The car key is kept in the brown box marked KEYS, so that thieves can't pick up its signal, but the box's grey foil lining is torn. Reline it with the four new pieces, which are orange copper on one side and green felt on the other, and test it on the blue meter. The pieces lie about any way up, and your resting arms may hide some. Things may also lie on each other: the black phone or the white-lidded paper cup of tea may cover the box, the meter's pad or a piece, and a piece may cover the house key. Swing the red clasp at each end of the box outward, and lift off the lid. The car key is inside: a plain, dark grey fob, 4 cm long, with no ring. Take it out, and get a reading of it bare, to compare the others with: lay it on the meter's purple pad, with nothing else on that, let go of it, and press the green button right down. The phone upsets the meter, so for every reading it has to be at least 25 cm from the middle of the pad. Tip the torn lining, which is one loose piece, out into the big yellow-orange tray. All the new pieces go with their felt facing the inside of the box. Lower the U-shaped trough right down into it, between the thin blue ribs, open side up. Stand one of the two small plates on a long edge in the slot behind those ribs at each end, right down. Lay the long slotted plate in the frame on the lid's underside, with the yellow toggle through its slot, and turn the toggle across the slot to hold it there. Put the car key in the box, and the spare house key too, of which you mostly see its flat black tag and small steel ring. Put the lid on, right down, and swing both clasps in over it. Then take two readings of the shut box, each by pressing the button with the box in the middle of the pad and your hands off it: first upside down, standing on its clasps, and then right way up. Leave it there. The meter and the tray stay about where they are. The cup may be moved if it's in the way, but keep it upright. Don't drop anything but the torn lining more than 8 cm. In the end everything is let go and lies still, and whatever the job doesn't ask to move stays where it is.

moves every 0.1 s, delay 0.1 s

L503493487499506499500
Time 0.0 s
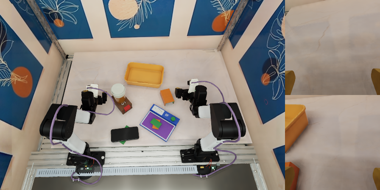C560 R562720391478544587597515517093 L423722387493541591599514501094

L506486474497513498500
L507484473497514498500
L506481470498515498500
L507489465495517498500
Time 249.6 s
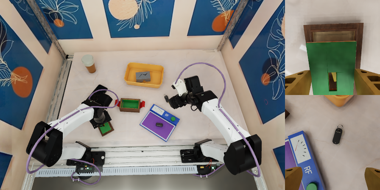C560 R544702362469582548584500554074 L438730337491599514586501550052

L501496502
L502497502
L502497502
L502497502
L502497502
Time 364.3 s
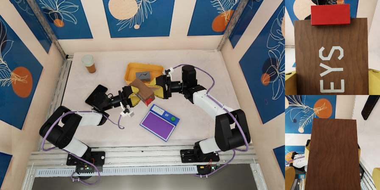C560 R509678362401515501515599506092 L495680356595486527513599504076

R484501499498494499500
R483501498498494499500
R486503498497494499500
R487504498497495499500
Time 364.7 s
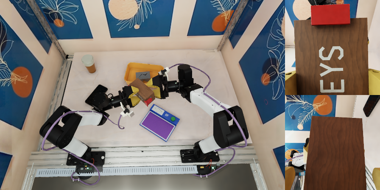C560 R505678361401515496515599506092 L495680356595487527513599503076

R487503499497495499500
R485503497497494499500
R485502498497494499500
R488502498497495499500
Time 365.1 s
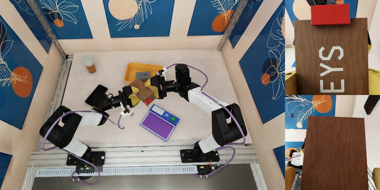C560 R502679361401515493515599506092 L495680356595487527513599503076

R491503498497496499500
R494503498498497499500
R494503498498497499500
R494503498498497499500
R494503498497497499491
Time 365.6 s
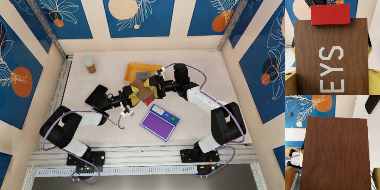C560 R501679361401515492515599506092 L495680356595487527513599503076

R495502498498497499491
R497501499498498500482
R499500499499499500482
R500500499500500500482
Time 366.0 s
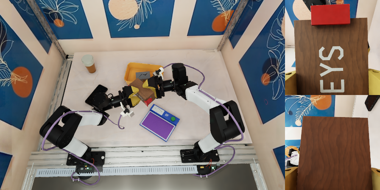C560 R500679361402516490515599504074 L495680356595487527513599503076

R500500499500500500484
R500500499500500500491
R500500499500500500491
R500500499500500500491
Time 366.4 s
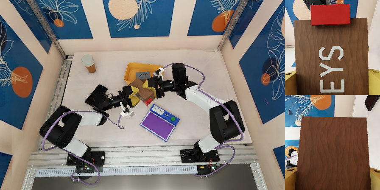C560 R500679361402516490515599504072 L495680356595487527513599503076

hold
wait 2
L500500500500500500518
L500500500500500500518
L499501500500500501513
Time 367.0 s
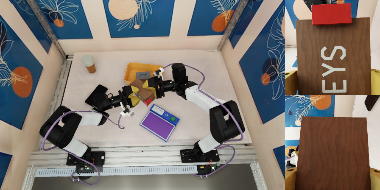C560 R500680361402516490516599503072 L495679357595485526514599505093

L499506498
L500506498
L500506498
L484505493499497501500
L467504488500493501500
L453507483500489501500
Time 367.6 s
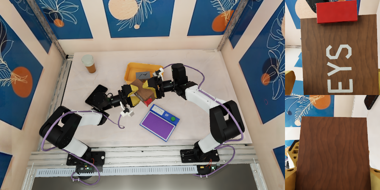C560 R500680360402516489516599503072 L492679356595485529514599505093

R501498502 L448509483500487501500
R515515487510496492490 L453514486499487501500
R530530472520491483490 L459525489496488502500
R532534476532492474490 L475525493494493503500
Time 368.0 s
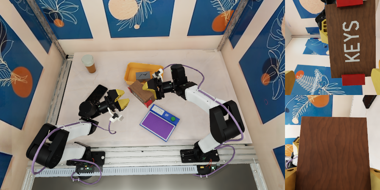C560 R501686357404523487522597509072 L475679351589483543514598511093

R532525489544495469490 L488519495495497502500
R528515492548495469490 L498512496496500502500
R526508492547494471490 L499514496495501502500
R525509488542494471490 L499514496495501502500
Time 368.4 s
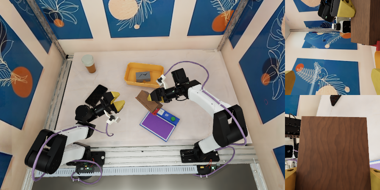C560 R509695355415552498547578541072 L472680351587483546513598511093

R525516483536495470490 L499515497495501502500
R527523482533498469490 L499513497496501502500
R528523487534501469490 L500510498497501502500
R526520490535502471490 L501507499497501501500
